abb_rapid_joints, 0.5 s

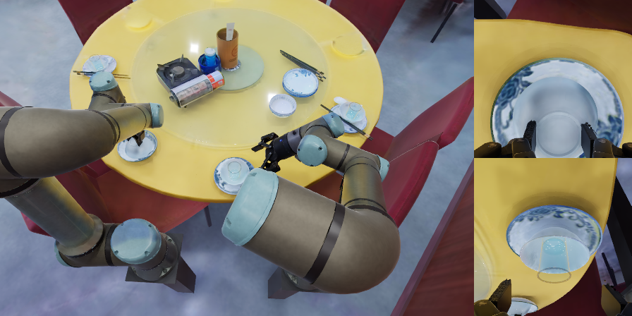R joints 65 -106 141 -101 -51 -125, 318 -65 134, -2 71 -71, -100 -3 1, 87. L joints 94 -82 126 -134 -91 27, 431 409 62, 0 0 -100, 38 92 0, 47. Camera -181 -21 979, 52 2 -86, 5 -100 1
T_ROB_R: MoveAbsJ [65.0,-106.0,141.0,-101.4,-50.8,-124.5], vmax, fine, tool0;
T_ROB_R: g_MoveTo 87.1;
T_ROB_L: MoveAbsJ [93.9,-81.9,125.7,-134.1,-90.6,26.7], vmax, fine, tool0;
T_ROB_L: g_MoveTo 47.1;

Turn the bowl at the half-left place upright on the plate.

T_ROB_R: g_MoveTo 87.4;
T_ROB_L: MoveAbsJ [93.9,-83.2,124.9,-132.1,-90.5,26.8], vmax, fine, tool0;
T_ROB_L: g_MoveTo 7.8;
